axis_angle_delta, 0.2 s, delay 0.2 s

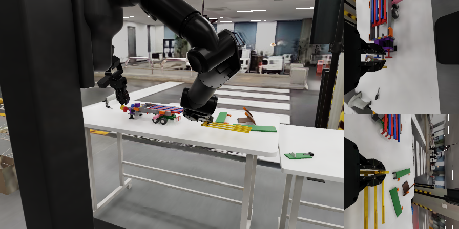R 398 -343 61, 86 -8 -50, -10 -100 -1, 12. L 455 168 93, 34 -3 -94, 9 100 0, 19. Camera -728 -628 412, 89 37 -27, 39 -92 0

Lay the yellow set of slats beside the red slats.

right position: 0.1 -0.1 0.4; rotation: 0.21 -0.90 -0.40 0.3; gripper: 0.0
left position: 0.0 0.0 0.0; gripper: 2.0
